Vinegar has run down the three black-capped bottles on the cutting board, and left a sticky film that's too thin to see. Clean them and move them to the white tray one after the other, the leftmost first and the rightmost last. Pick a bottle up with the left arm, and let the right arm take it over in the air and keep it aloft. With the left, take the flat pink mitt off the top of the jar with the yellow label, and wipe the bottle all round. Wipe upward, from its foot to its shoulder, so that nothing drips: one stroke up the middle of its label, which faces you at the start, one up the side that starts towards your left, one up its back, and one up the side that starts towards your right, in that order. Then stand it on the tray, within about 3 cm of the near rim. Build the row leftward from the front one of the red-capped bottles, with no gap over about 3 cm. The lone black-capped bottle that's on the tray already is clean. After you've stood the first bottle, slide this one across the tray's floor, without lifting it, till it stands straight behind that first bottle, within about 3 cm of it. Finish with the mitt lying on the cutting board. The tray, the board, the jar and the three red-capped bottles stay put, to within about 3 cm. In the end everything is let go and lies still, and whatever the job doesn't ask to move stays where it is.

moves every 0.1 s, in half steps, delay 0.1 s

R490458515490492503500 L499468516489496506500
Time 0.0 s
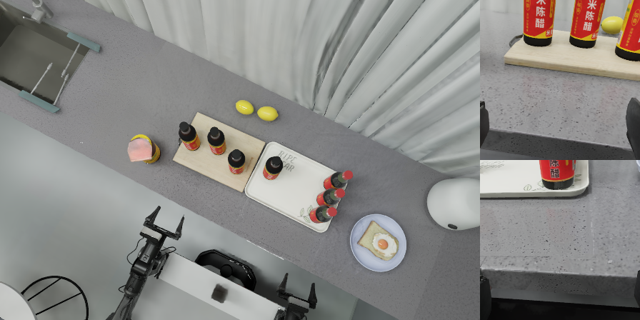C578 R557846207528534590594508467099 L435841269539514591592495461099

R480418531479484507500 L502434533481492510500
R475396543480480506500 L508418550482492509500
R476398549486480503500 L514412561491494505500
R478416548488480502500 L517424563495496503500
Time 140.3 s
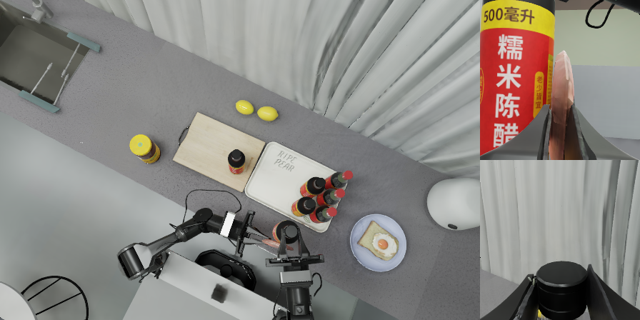C578 R532725252492498600600499508030 L523763242585455473470500405010

R486490482509490513490 L504412543456496489491
R485484481508488511490 L506438542462496493491
R484480483510488511490 L500460522466494495491
R483478484510488511490 L496474502468494499491
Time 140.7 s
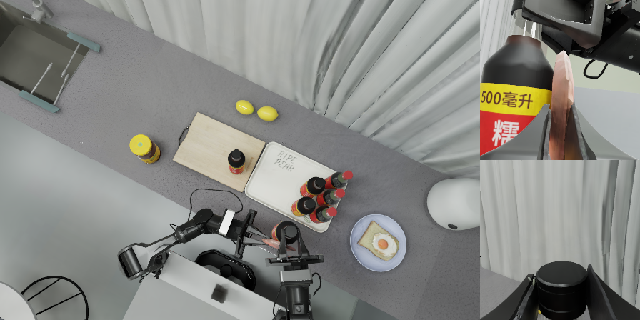C578 R532727251492499600600501508030 L523753241582449475467493406010

R484486486510488511490 L471482506462490497491
R485492490510486511490 L444486514460488496491
R486506503511484512490 L429492542458484493491
R487520514510484511490 L424496562457480491491
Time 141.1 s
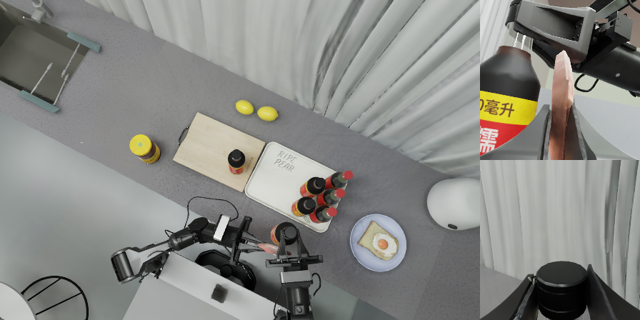C578 R532729251490498600599502510030 L517752238583446485470481406010

R487530523508484511490 L423494572456480489491
R489536531509486513490 L426502582458478488491
R493536533510488515490 L430508586459478490491
R494528532514490518490 L432516590460478492491
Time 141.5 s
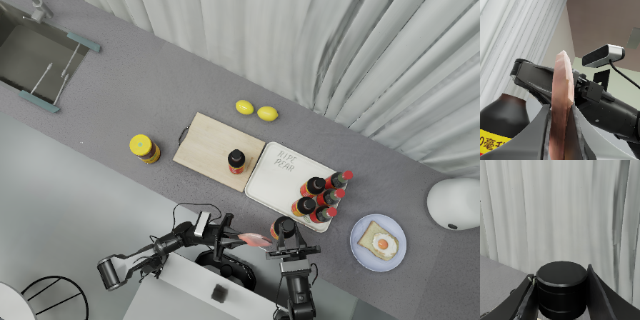C578 R532742258486501599599501514030 L504750246580440501479469407010

R496502514516492518490 L455516573467484493491
R500496513521496518490 L457520572467484493491
R506500520523500522490 L452524580464482492491
R511510526524504524490 L441528590461480491491
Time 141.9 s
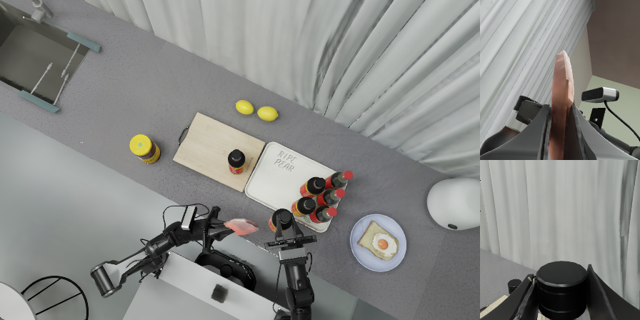C578 R532750263485499599599501515030 L495752254578439515486461409010

R511498517519504524490 L457522572468486490491
R514504522518508522490 L457526572468484490491
R518512526517514520490 L450530576468482490491
R521522532520518521490 L438534584465478489491
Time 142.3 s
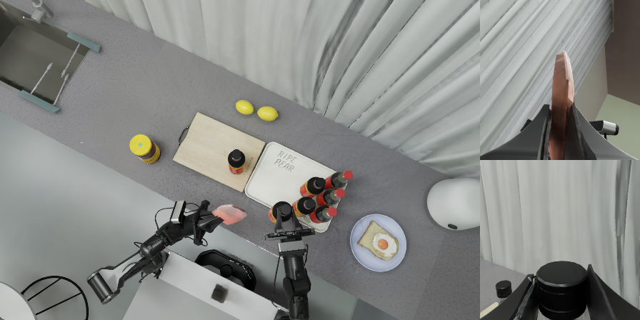C578 R533757269489494599599502511030 L487754262573438528492452413010

R521532536516524517490 L434536589464478487491
R525536539511530517490 L434538589464478487491
R528534535508532516490 L435540586466478486491
R527534533507534512490 L434542585466476486491
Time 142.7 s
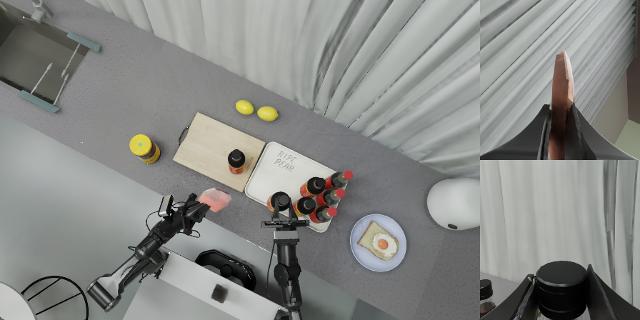C578 R534767277499491600600503501030 L477757271567439542500443418010

R520534530503532510490 L435544582465476485491
R514532527501528506490 L436542576467478484491
R512516514501518506490 L452538564471484488491
R509494500504508507490 L460536557474486489491
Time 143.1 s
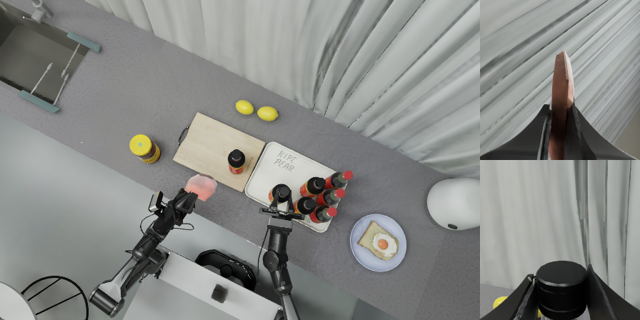C578 R536780285518492598598503482030 L467761280557441557506434425010

R503474489505500506490 L463536554477488490491
R502464483506498508490 L463536551477488490491
R500464482506498508490 L466534547478490489491
R500464482505496506490 L472530542479490491491
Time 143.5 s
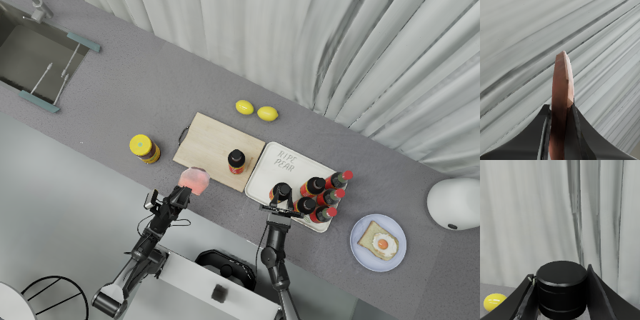C578 R537781286520493598598503480030 L462764284553443563508430429010

R498462483507496505490 L474528541481492490491
R498462483507496505490 L475528538482492491491
R498462483507496505490 L475528538482492491491
R498462483507496505490 L477528537482492491491
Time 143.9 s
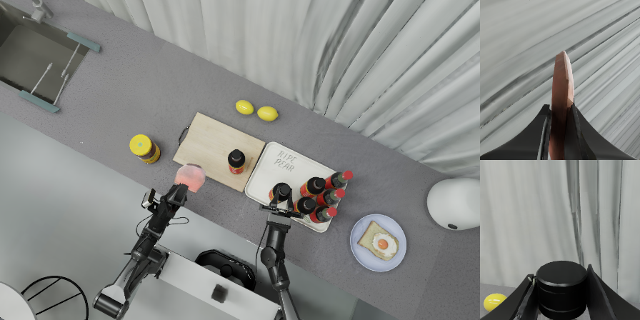C578 R537781286520493598598504480030 L460765287550444566509428432010

R498464483507496505490 L480526535484492490491
R498464483507496505490 L483524532485494492491
R498464483505496506490 L485522528486494491491
R498464483505496504490 L487522527487496493491
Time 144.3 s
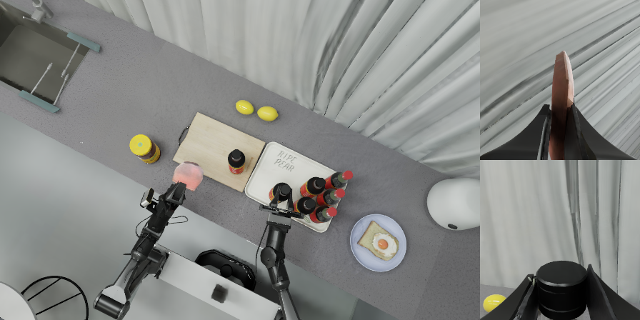C578 R537781286521493598598504480030 L458765288548444568509426433010

R498464483506496503490 L489522526487496493491
R496462484506494503490 L491520525487496493491
R496462484507494505490 L492520524488496495491
R496464484507494505490 L492520524488496495491
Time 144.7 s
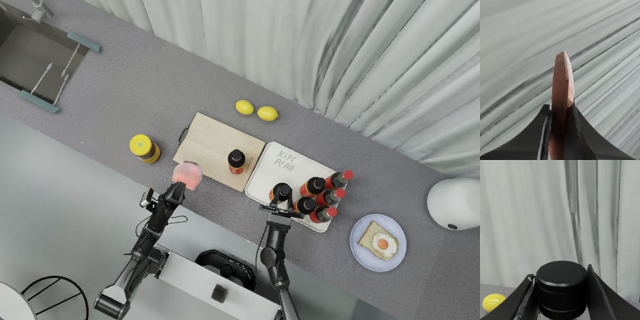C578 R537781286521493598598504479030 L458766288547444568509426434010

R496462484507494505490 L492520524488498495491
R496464484506494503490 L492520524488498495491
R496464484506496503490 L492520524488496495491
R496464484506496503490 L492520524488496495491
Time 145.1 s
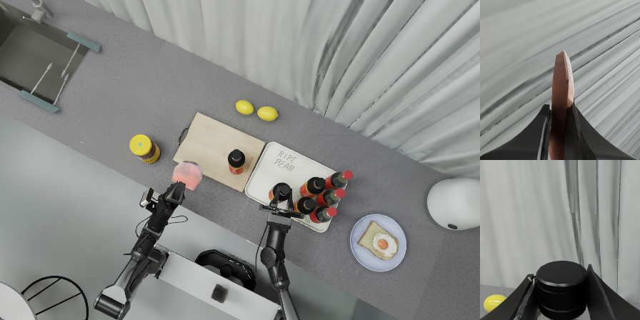C578 R537781286521493598598504480030 L458766288547445568509426434010

R496464484506496503490 L492520524488496495491
R499464485506496503490 L492520524488496495491
R499464485505496504490 L492520524488496495491
R499464485505496504490 L492518524488496495491
R508482485504498503490 L469534539481490490491
R517496484 L446548551473482487491
R518506484505500504490 L436554559469480485491
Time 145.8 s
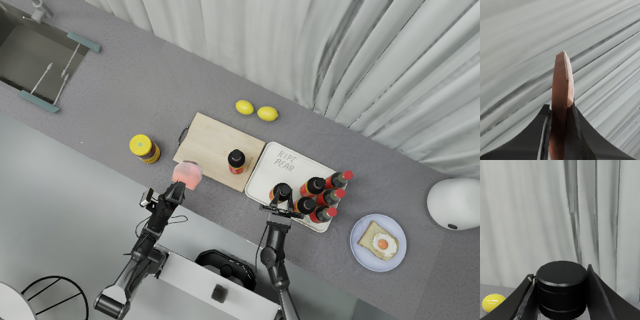C578 R538782286521493598598504479030 L455767290545446571511424436010

R523510483 L431558561467478481491
R526508484505502502490 L427562563466478479491
R527502486505502502490 L430560560468478478491
R522498486505504502490 L428562561468478478491
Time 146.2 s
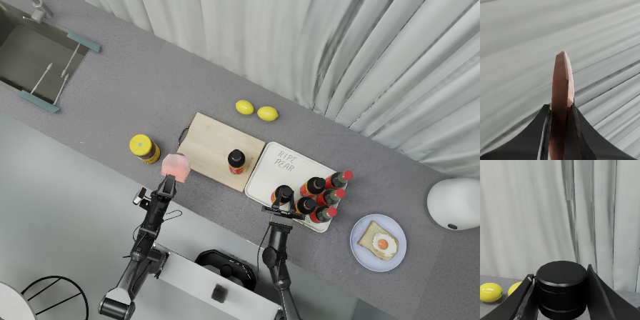C578 R540790285521495598598503479030 L445774296533453582512416447010

R520494487508504503490 L425566564468476478491
R518492486509504504490 L427568563469478480491
R515496490507502505490 L427572563469478480491
R511500492503502505490 L424574562468476478491
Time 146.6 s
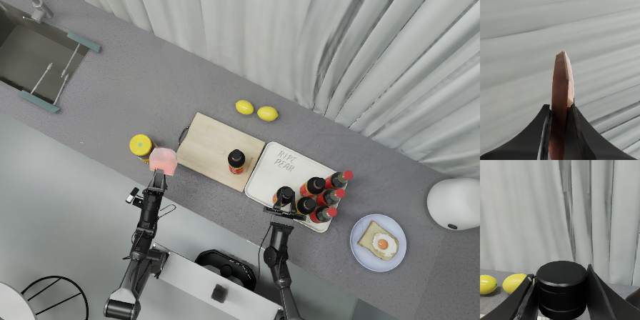C578 R542795285522496598598502478030 L435779302520460589511410457010

R511502492501502506490 L425576560468476478491
R509512495497502506490 L422580557468476478491
R508528498492500506490 L420576554471476479491
R504542500487498505490 L420576549471476479491
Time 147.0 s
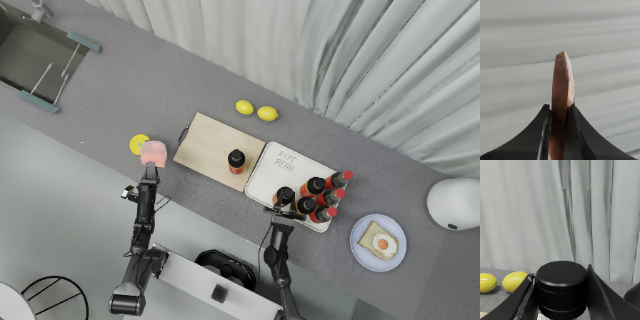C578 R542796285522496597598503478030 L425788310506472596509405472010

R503546501485498506490 L420578545471476479491
R503550501483500507490 L419580540471474479491
R503552501483500507490 L426574535474476480491
R504552500482500505528 L438576528476480484491
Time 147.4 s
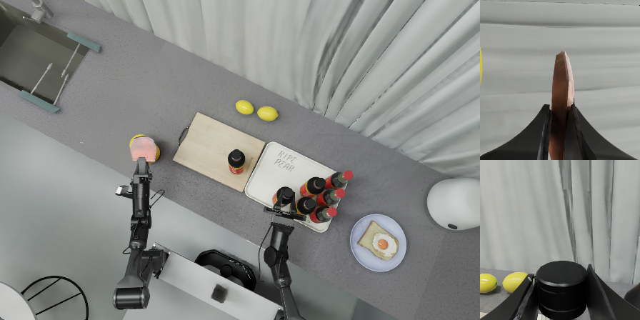C578 R542796285522495598598503478030 L415797315495484599506401484010

R507552501482500505528 L450580524476484485491
R499544489482498505522 L465574519479488486491
R492540480480496506505 L473568514482492487491
R480528463479494507500 L481552510487492489491
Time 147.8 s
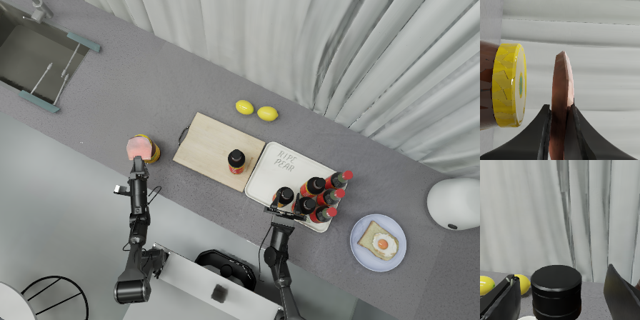C578 R543794284523494597597502477057 L410807318489496599503400496010

R475520452479492507500 L483540507490494489491
R463512447481482508500 L483530507494494492491
R457508448484474508500 L485524506494494492491
R455516458484472508500 L484522504496494493491
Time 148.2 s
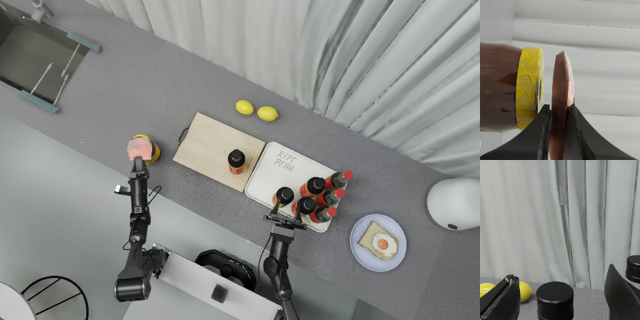C578 R540785274520491597598503480058 L409810319488499599501400499010

R449516463483468507500 L487520500496494493538
R445514464482464505500 L486520499496494493538
R439512462482460505500 L486518496496494493527
R450532479480468504500 L486516496496494493507
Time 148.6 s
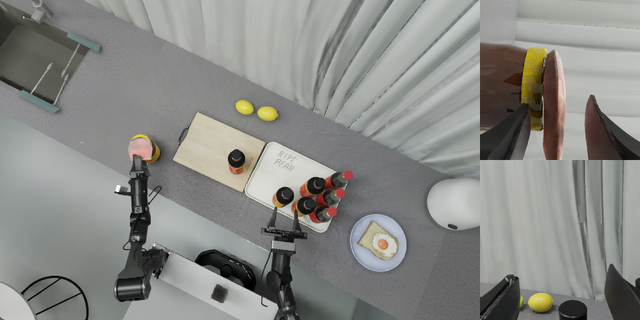C578 R535774266507485599600505494058 L409811318488500599501400500046

R450534479477468503522 L488514486496494493500
R448528475475466504522 L489514474498494492500
R444514466473462505510 L489514465499494494500
R456522480473470505500 L489514474499496494500
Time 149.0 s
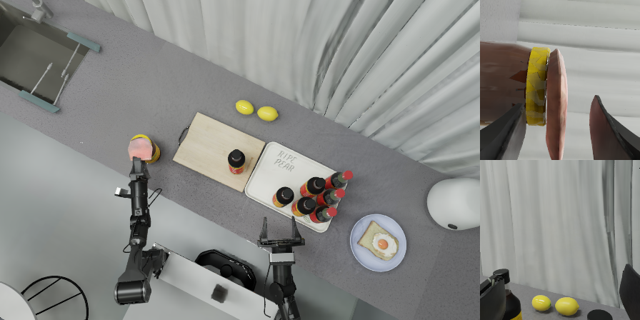C578 R528768259492484598599505509079 L409811315488500599501400500046

R455522479472470503500 L493514474497496495500
R451520476470468502500 L495516473496496497500
R443512469467464502500 L499518469
R453524480468470503500 L497518477
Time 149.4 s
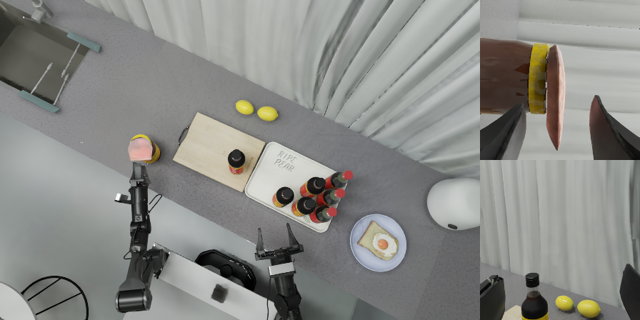C578 R523759251479486597598503522079 L410811310489499599502400500046

R450524479465472503500 L505518488496500505500
R446522474462472502500 L513518495495502512500
R442516467461470503500 L524518499496504518500
R452528478465476503500 L516518501496502514500
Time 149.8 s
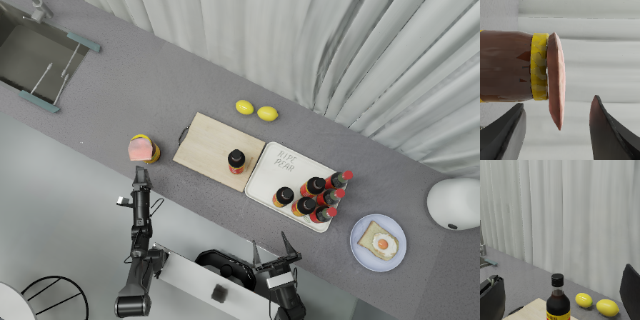C578 R518752244468491594595502532079 L414811307492499600510400500046

R450528479465476503500 L517518502497502515540
R446522474465474503500 L523516506499502519540
R439514466464472501500 L531514507499504523538
R449526480467478502500 L517514507498500517518
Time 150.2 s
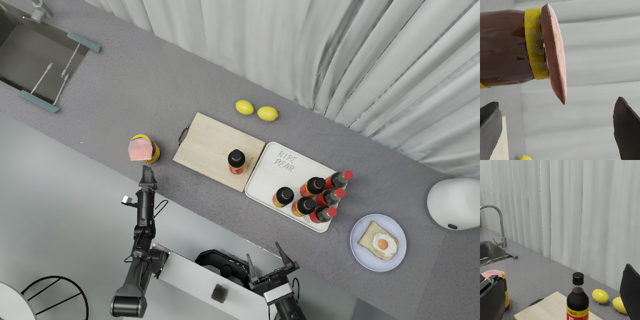C578 R513744235459495591591502541079 L420811307498498600522402498092

R462544500470484502500 L525520509496502522506
R468560517470488502500 L542522512496506531500
R469564523471488501500 L557522513496510540500
R469562523471490501500 L562520515496510545500
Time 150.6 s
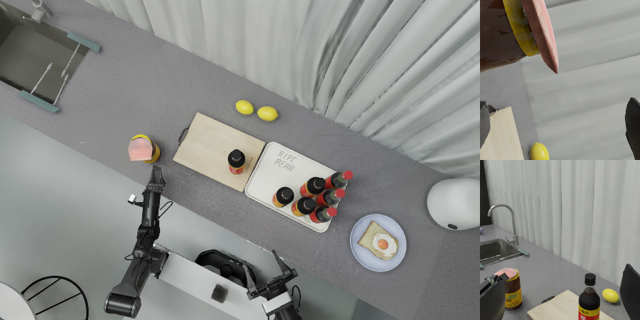C578 R512742232457496590590502543079 L428813307505498600538408496098

R469562523471490501500 L566520513499510546500
R470562525471490504500 L567520512499510546500
R470560525472490503500 L569520511499510546500
R470560525472490503500 L573522509500510547500
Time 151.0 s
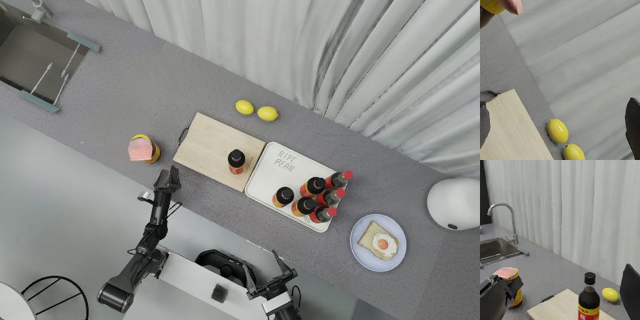C578 R512742232457497590590502543079 L441814307516499599560421490098

R470560525472490503500 L575524506500510547500
R470560525472490503500 L576524503498510548500
R470560525472490503500 L577524500499510550500
R470560525471490501500 L580526498501512549500
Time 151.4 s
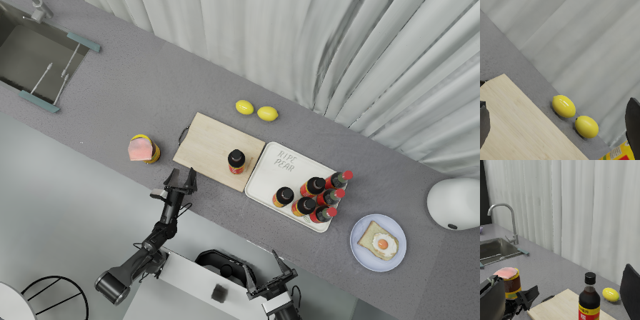C578 R512743232457497590590502543079 L455815306525503597577439482098

R474556523476490501500 L583528495501512549500
R473552521477490503500 L584528492501512549500
R474548520479490502500 L554524496501506536500
R475548522479492502500 L555524493501506536500
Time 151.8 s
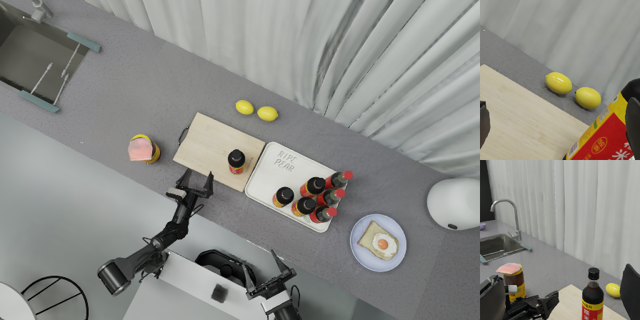C578 R511744232455499589589504545079 L468817304532507594588460473098

R475548522479492502500 L565526491502510538500
R477548521479492502500 L554524492502508533500
R478548523479492502500 L554526492502508533500
R476548524480492501500 L555524489502508533500
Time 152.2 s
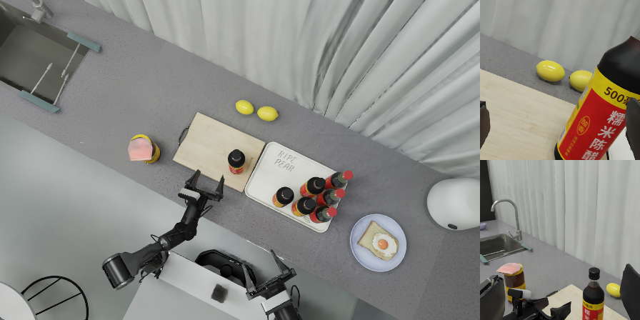C578 R511744232455499589589504545079 L477819302536511593591474468098

R475548522480492501500 L557524488502508533500
R478548523479494502500 L539522493500506525500
R478548523479494502500 L533522494500504521500
R478548523479494502500 L530522493501504520500
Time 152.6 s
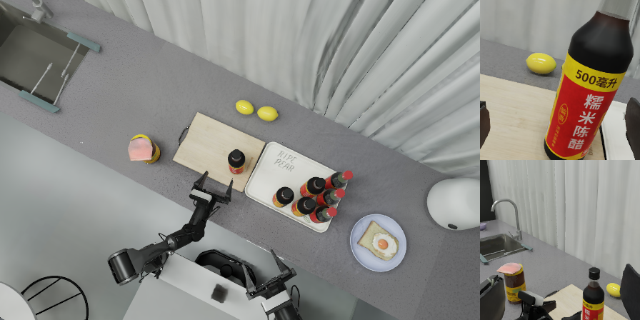C578 R512744232456499590590504544079 L484820300538514591592486464098

R475548522480492501500 L532522492501506520500
R475548522480492501500 L530520493500506518500
R475548522480492501500 L527518495499506516500
R475548522480492501500 L524518494499504514500
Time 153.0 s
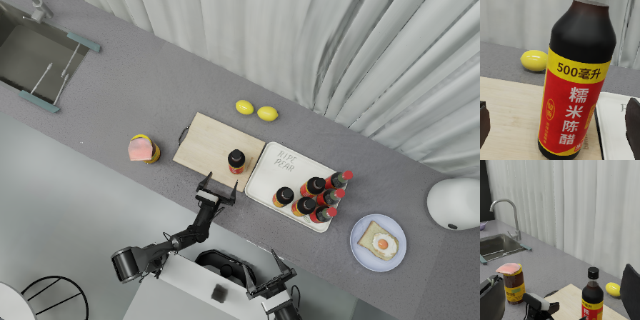C578 R512744232456499590590504544079 L487820299539515591592493462098

R477548521480492501500 L522520495499504514500
R477548521480492501500 L524520494499504514500
R475548522479492502500 L520518494499504512500
R475548522479492502500 L516516496498504510500
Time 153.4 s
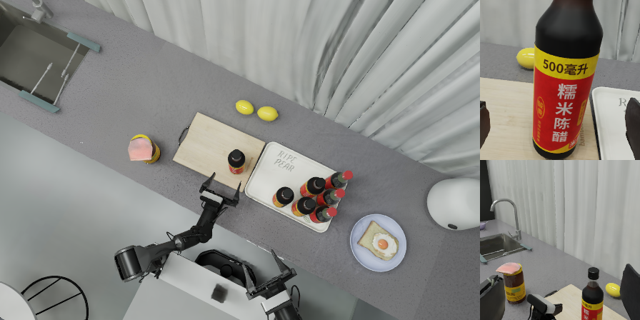C578 R511744232455499589589503545079 L491821298539518590592498461098

R475548522479492502500 L510516497499504507500
R475548522479492502500 L508516498498504505500
R475548522479492502500 L508516498498504505500
R475548522479492502500 L508516498498504505500
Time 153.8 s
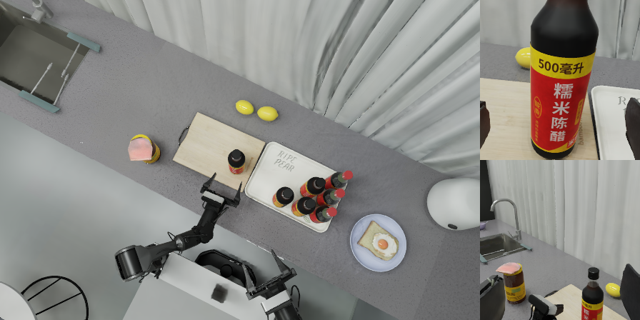C578 R511744232455499589589503545079 L491821298539518590592498461098

R477548521479492502500 L508516498498504505500
R477548521479492502500 L508516498498504505500
R479542520483494502500 L508516498498504505500
R483536516485494501500 L508516498498504505500
R485534515486496503500 L508514498498504505500
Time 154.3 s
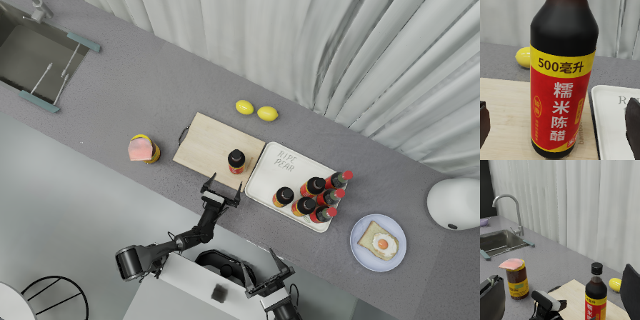C578 R510745233454502589589505546079 L491822298539518590592499461098

R485532515488496502500 L505510497
R485532515487496500500 L504506498
R485532515487496500500 L502504499
R485532515488494502500 L502504499
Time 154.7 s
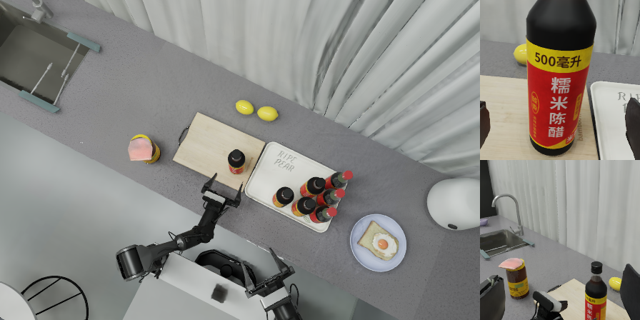C578 R511746233455502589589505545079 L491822298539519590592499460098

R484532513488494502500 L502504499
R482532514488494502500 L502504499
R485530515488496502500 L502504499
R485530515488496502500
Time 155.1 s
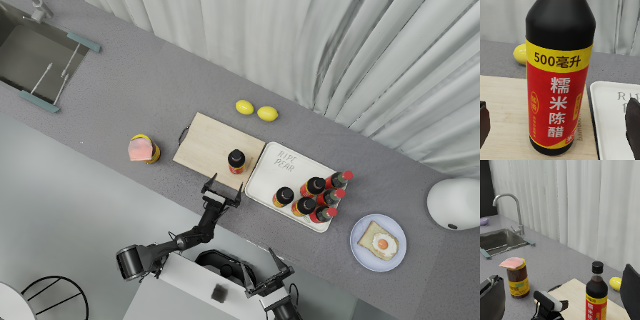C578 R510746233454502589589505546079 L492822298540519590591500460098

R487530514488496502500
R487530514488496502500
R487530514488496502500
R485530515488496502500
R485530515488496502500
R487530514488496502500
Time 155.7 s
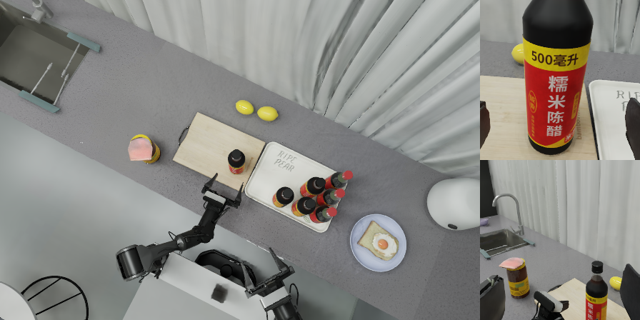C578 R510746233454502589589506545079 L492823298540519590591500459098

R485530515488496502500
R485530515488496499500 L509498529507496496500
R485530515488496502500 L517498559513494491500
R487528514488496502500 L516492552512494489500
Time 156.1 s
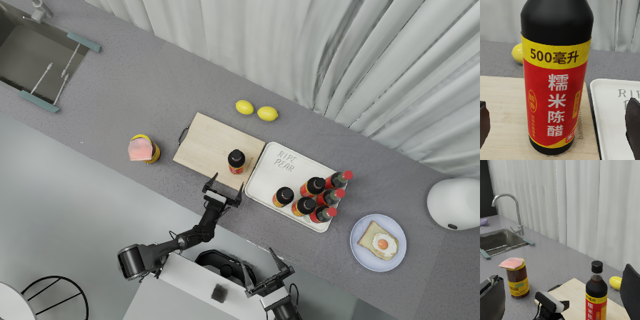C578 R510746233455502589589506545079 L493825302539518590591502459098

R485530515488494502500 L517482559510496488500
R484530513489494501500 L520478564510496488500
R484530513488494499500 L524480567507496487500
R487530514488496502500 L521482561505496488500
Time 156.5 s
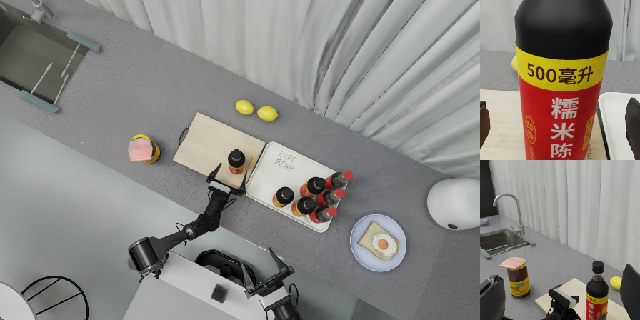C578 R510746233454502589589505546079 L496826312538514591592502461098

R487528514488496502500 L516478543503496489500
R487530514488496502500 L509474529503498489500
R486530512488496502500 L505472513503498489500
R486528512488496502500 L503470505502498487500
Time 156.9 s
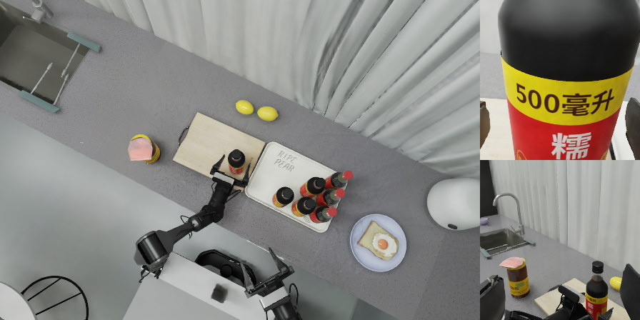C578 R510746233454502589589505546079 L499828318539514591592502461098

R487528514488496502500 L497466506503496489460
R487530514488496502500 L491462509507494492460
R487528514488496502500 L490444507511494487460
R484528513488494502500 L489426506516494483460
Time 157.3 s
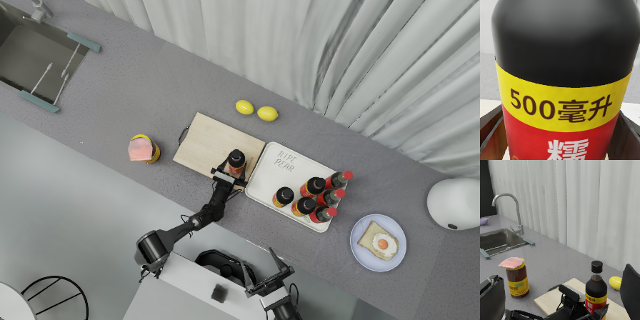C578 R510746233454502589589505545079 L499827318539514591592502460064

R484530513488494502500 L486402503519492481460
R484528513488494502500 L481380503525492478460
R485528515488496502500 L480360492523494479490
R487530514488496502500 L479340482523496479490
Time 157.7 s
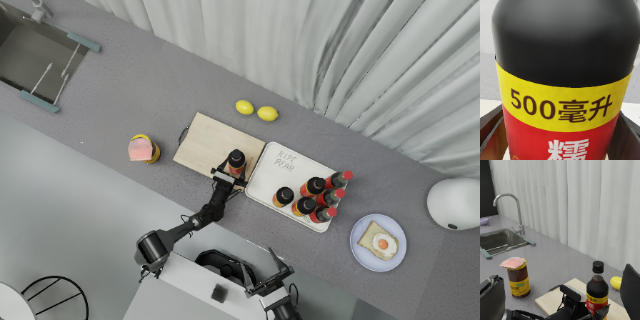C578 R510746233454502589589505546079 L499827318539515591592502460064

R486528512488496502500 L479344486522494477490
R487528514488496502500 L478350493524492474490
R487528514488496502500 L478358500526490473490
R487528514489496501500 L489348474524500474490
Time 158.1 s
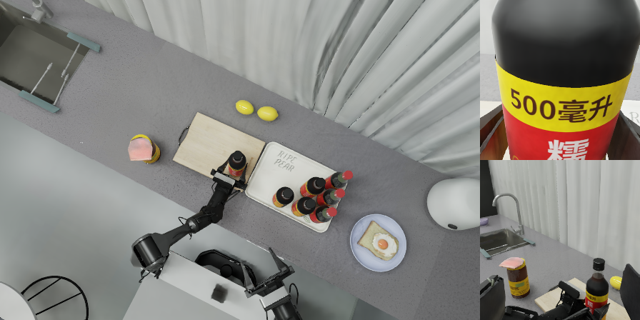C578 R510746233454502589589506546079 L500824315541517589591503458064

R486528512489496501500 L490350476524500474490
R486528512488496502500 L486356482524498474490
R487528514488496502500 L491348466523504474490
R487528514488496502500 L488354473523502474490
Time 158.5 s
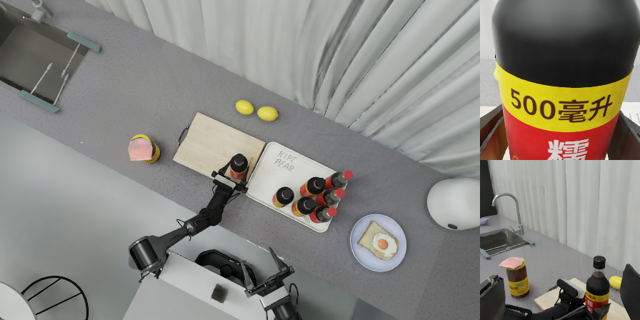C578 R510746233455502589589506545079 L502820311546517587588503453064

R486528512489494501500 L495348455522510473490
R486528512489494501500 L489358470522506473490
R484528513489494501500 L491358457520512474490
R486528512488496502500 L493358452519514476490
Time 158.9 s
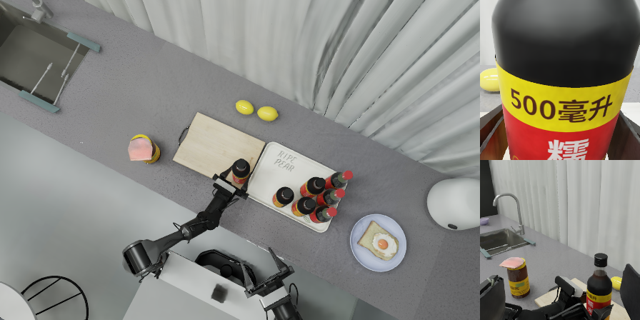C578 R510746233454502589589505546079 L504815305554516583584501445064

R487528514488496502500 L496344432517524477490
R487528514488496502500 L492354450519516476490
R487528514488496502500 L488348443516522474490
R486528512488496502500 L483362464515512472490
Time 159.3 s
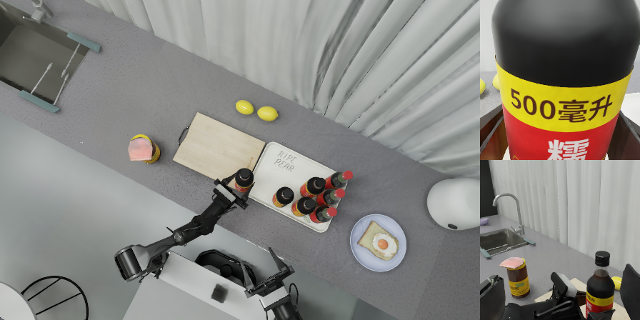C578 R510746233454502589589505546079 L507808295567516573574501432064

R486528512488496502500 L478348455513520473490
R487528514488496502500 L476358472513510473490
R486528512488496502500 L476344458510520472490
R486528512489496501500 L474352473512510471490
